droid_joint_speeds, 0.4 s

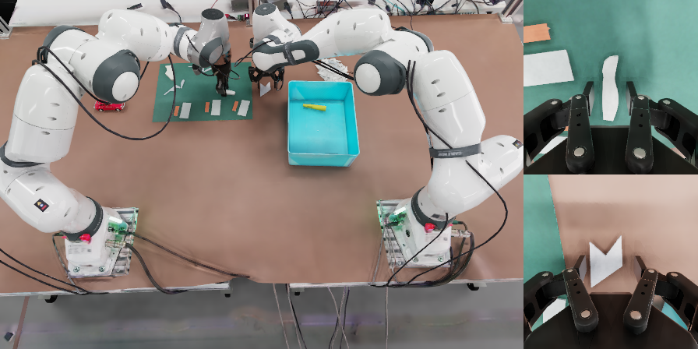R joints 32 58 11 -68 -12 125 46, 585 -51 18, -2 -1 -100, -1 -100 1, 62. L joints -39 47 4 -89 -5 135 -113, 571 120 18, 0 1 -100, 99 -17 0, 38. Camera -305 -22 1028, 43 0 -90, -3 -100 -2

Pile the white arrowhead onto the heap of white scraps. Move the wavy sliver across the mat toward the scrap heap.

[0.00, 0.01, 0.00, 0.01, 0.00, 0.00, 0.00, 0.30, 0.00, 0.00, 0.00, 0.01, 0.00, 0.00, 0.00, 0.57]
